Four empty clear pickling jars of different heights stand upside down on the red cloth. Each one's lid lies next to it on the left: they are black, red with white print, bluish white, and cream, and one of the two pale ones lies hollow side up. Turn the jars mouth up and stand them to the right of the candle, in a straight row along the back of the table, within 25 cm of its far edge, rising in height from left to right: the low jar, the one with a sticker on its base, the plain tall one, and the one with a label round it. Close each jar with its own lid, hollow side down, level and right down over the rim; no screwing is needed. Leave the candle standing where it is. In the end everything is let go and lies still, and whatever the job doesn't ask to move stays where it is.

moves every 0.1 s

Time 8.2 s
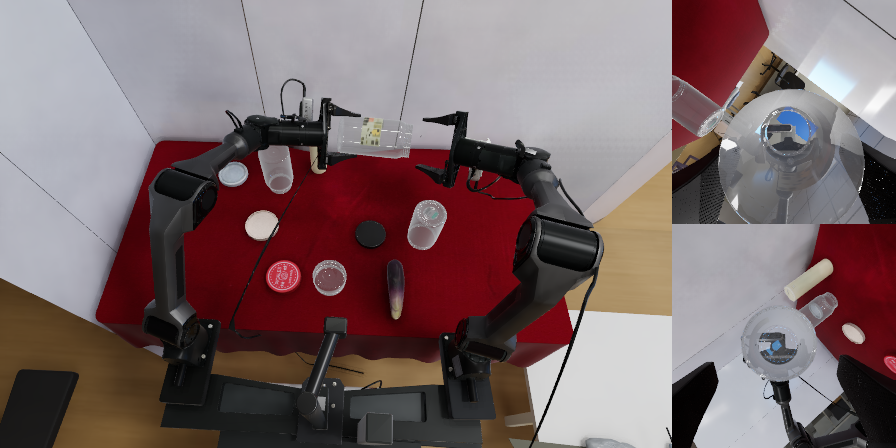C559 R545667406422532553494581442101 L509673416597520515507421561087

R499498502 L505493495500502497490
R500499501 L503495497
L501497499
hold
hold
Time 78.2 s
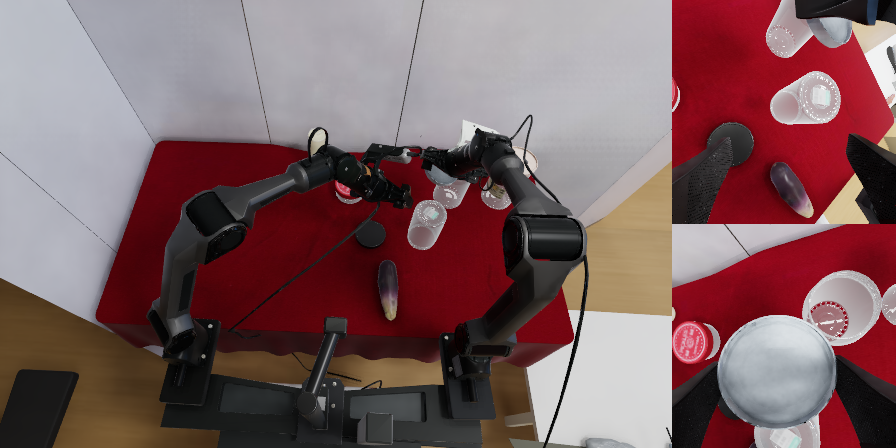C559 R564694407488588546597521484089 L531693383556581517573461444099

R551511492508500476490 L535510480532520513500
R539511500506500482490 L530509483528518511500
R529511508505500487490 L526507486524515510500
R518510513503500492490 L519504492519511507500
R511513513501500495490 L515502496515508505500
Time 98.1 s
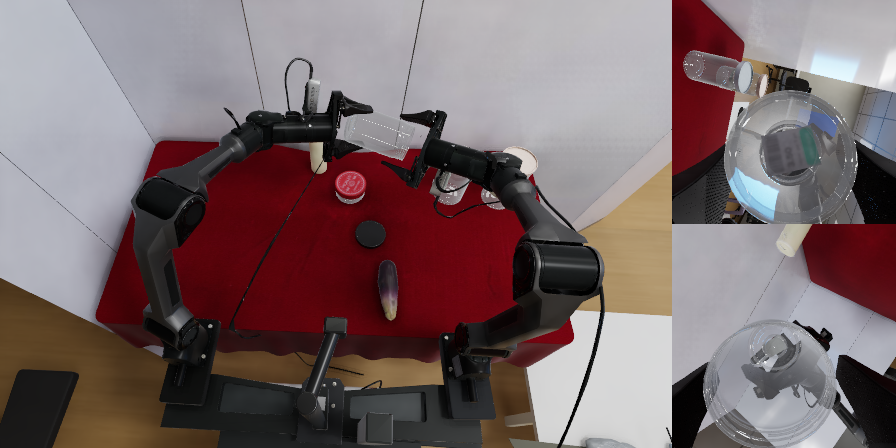C559 R527658400420524555464555425099 L513658408595520522514404526082

R499499503
R500500502
hold
hold
hold
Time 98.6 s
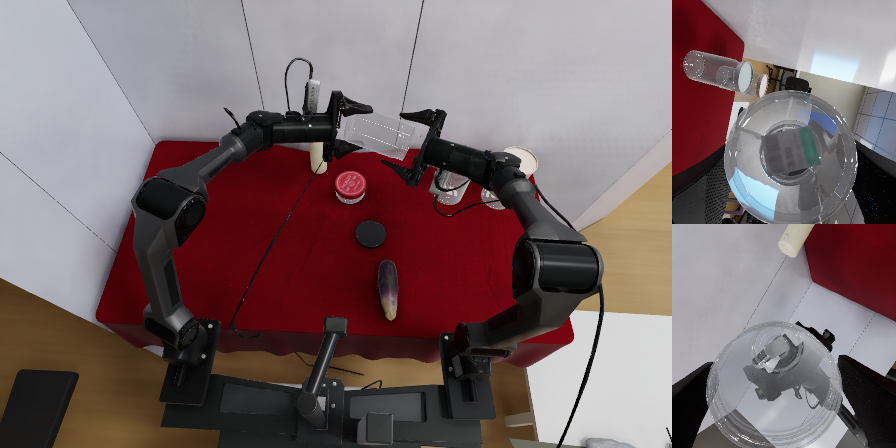C559 R527658401420523556464555425099 L513658408595520522514404526082

hold
R500500500500500501469
R500500500500500501469
R500500499500500501482
R500500499500500500488
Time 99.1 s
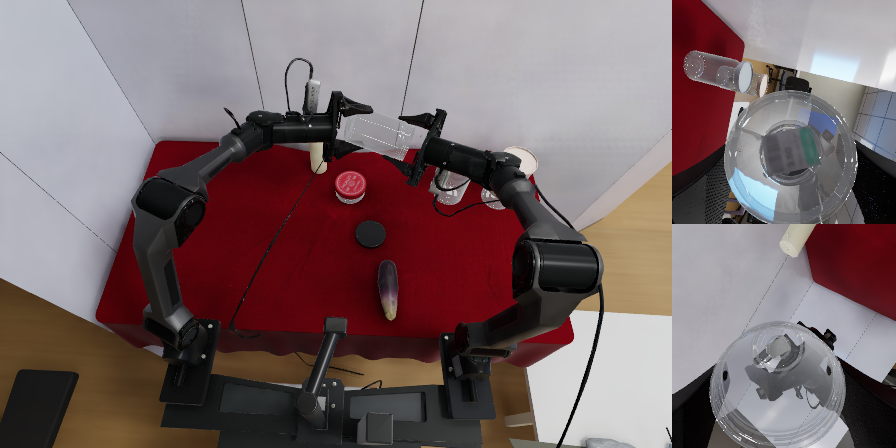C559 R527658401420523556463556425081 L513658408595520522514404526082

R500500499500500500488
R500501499500500500488
L500500500500500500520
L500500500500500500520
L500500500500500500513
hold
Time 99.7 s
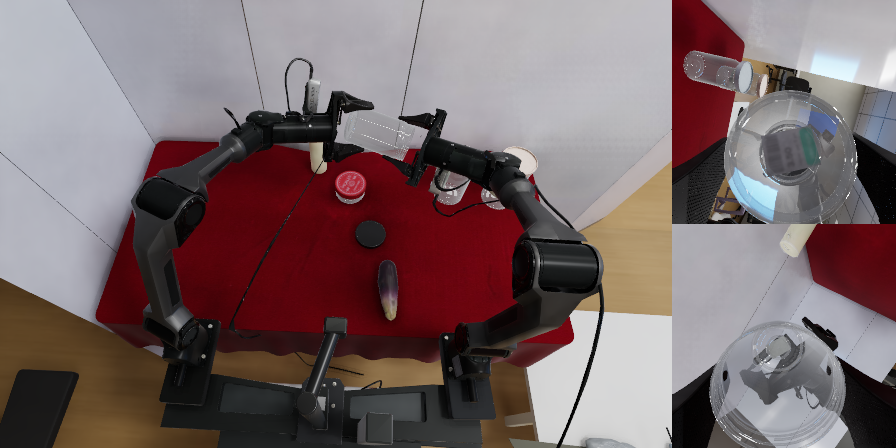C559 R527658401421523556463556426081 L513658408595520522514404526099

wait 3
R510500499 L492499500
R519502499 L484499501
R520504499500497494490 L471498501501500503500
R515506498501494486490 L462495501504501505500
R509512500501490477490 L455497494510502513500
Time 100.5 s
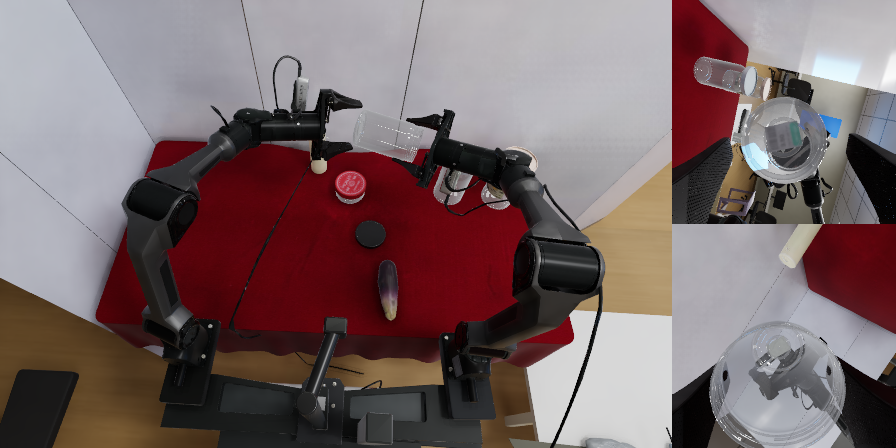C559 R532659401421527555468558425081 L507658409595522523516405526099

R507517502502488472490 L453501486514504521500
R508525505502487468490 L451505479517505527500
R508530506502486466490 L450508475518505529500
R507534508501486465490 L448511473518505530500
R507536510501486464490 L447513472518505531500
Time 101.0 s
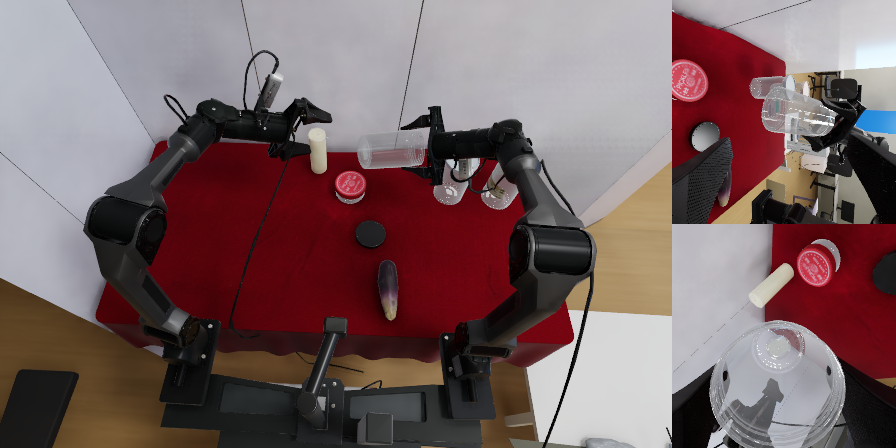C559 R535670403432561541512564424081 L485658402584547527549413500099

R508538512502486464490 L447514471519505531500
R509539514503486464490 L447514470519505531500
R510541517503486464490 L446514470519505531500
R511542519503486464490 L446514469519505531500
R512542522504486465490 L446514469520506531500
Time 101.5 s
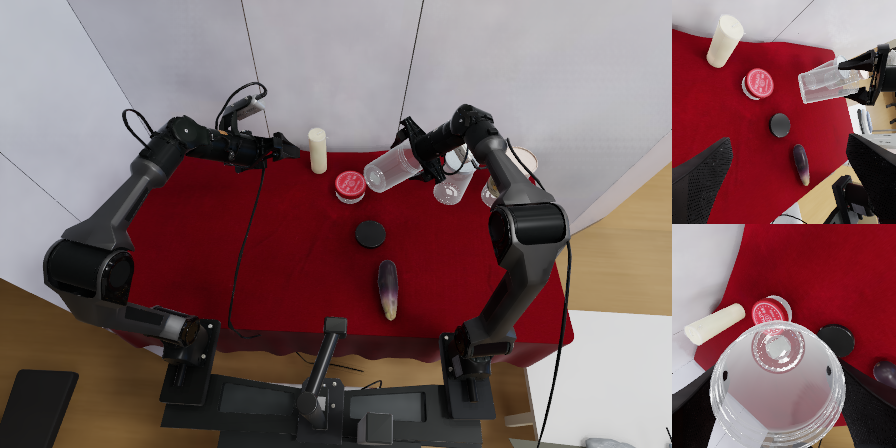C559 R538687408461588528556547432081 L465663389563569536577442474099

R512542523504486465490 L445514470520506531500
R512541525504487465490 L446513472520506530500
R512539526505487465490 L448512473519506529500
R512533525505488469490 L454510477517505526500
R511528523505489473490 L460508481515504522500
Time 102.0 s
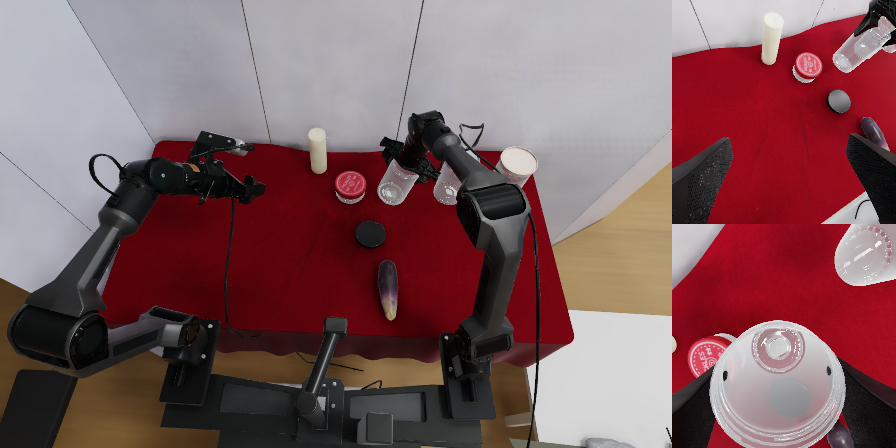C559 R541706415498597524583515446081 L445667376541577549588482456099

R509520519505492479490 L468506487512503517500
R507514516505494483490 L474504491510502514500
R504505513504497489490 L483501496507501509500
R502498511504498494490 L489500500505500505500
R502495508504499497490 L493499503503499503500
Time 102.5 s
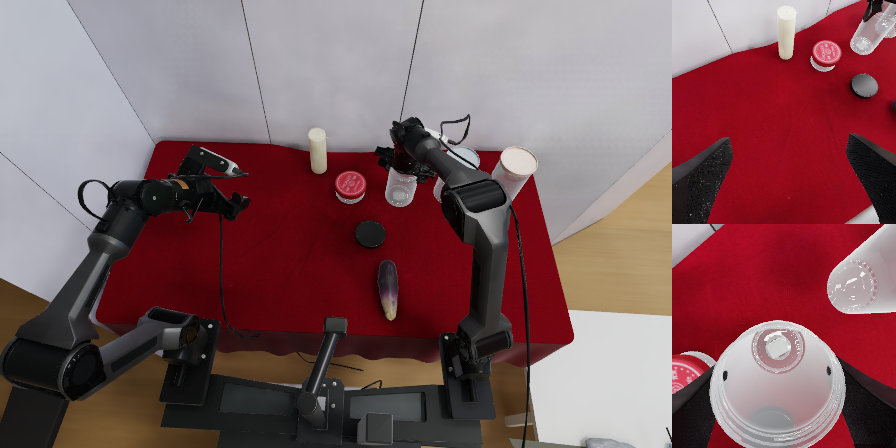C559 R543712418513596525588501453081 L438669372533577555587498451099

R502494507503500499490 L495499503502499502500
R501495506503500499490 L496499503
R501495505 L496499503
R501496505 L497499503
R500496504 L498499502
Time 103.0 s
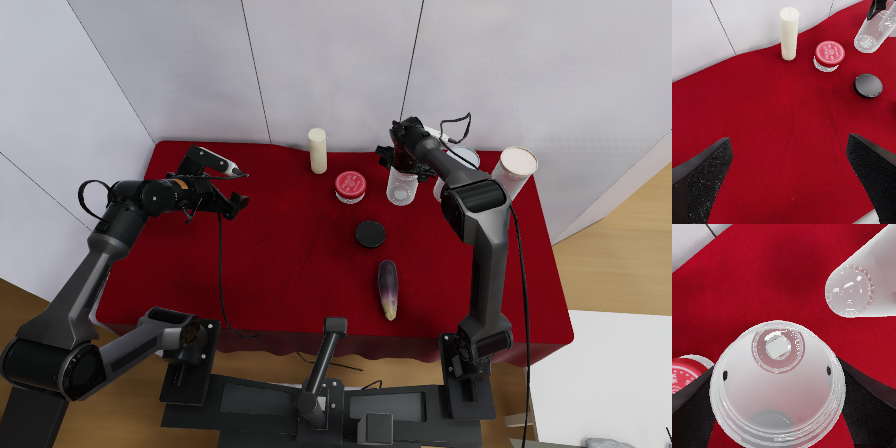C559 R543711419514595527588500453081 L438669373532576556587500451099

R500497503
R499498502
hold
hold
hold
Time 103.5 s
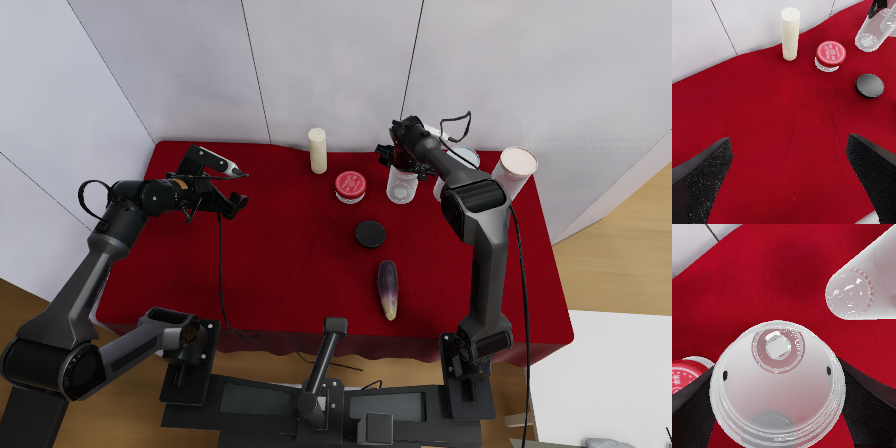C559 R543711419514595527588500453081 L437669373531576557587500452099

hold
R500507501
R501515501
R501519501
R502522499
R503518497
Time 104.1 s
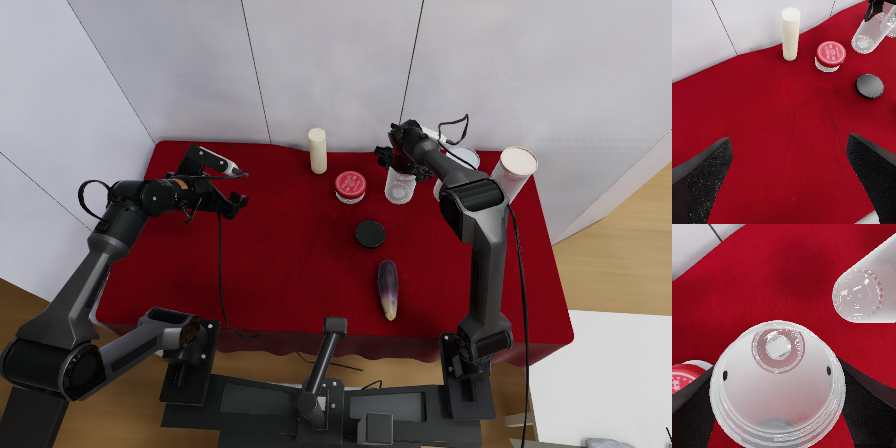C559 R543714420513595529589502454081 L437669373531576557588500452099

R504512497
R504508497
R504507497
R504507497
R504507497
R504506497
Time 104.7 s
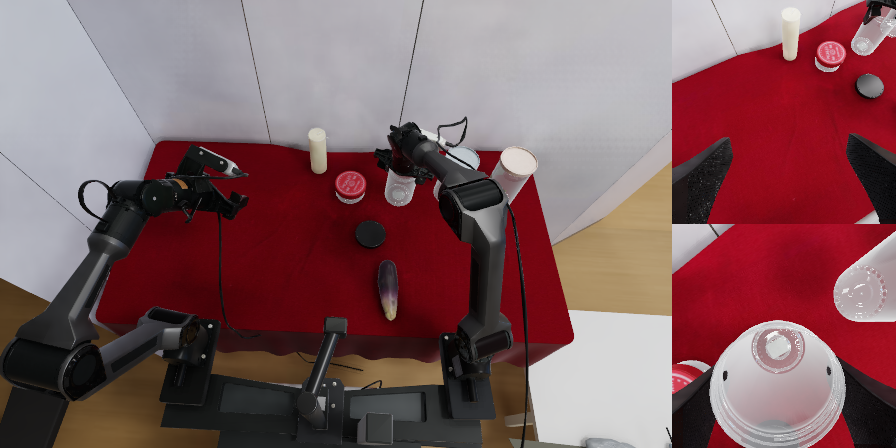C559 R543715420514595529589501454081 L437669373531576557588500452099

R503504498
R502503499
R501502499
R501502499
R501502499
R501502499
R501502499
R501502499
R501502499
R501502499
R501502499
hold
R500501499499500500519
R501501499499500500519
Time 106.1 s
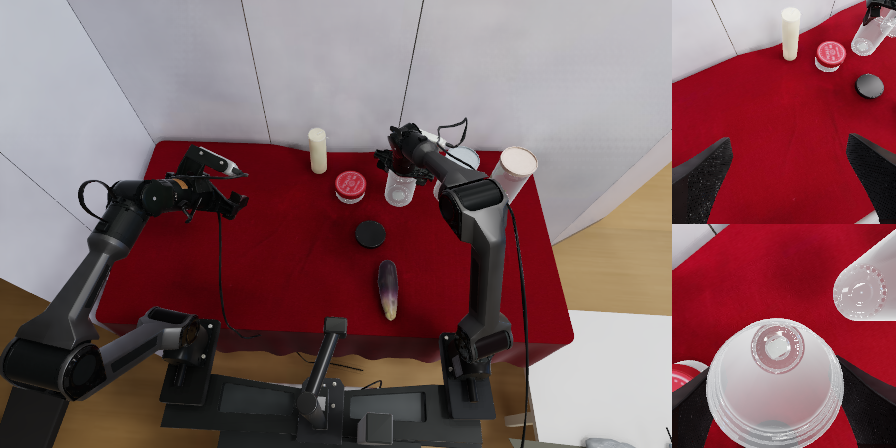C559 R543717419514595528589501454091 L437669373531576557588500452099

R500501499499500500514
R498496501
R497494502
R498494502
R498495502
R496486500
R495477498
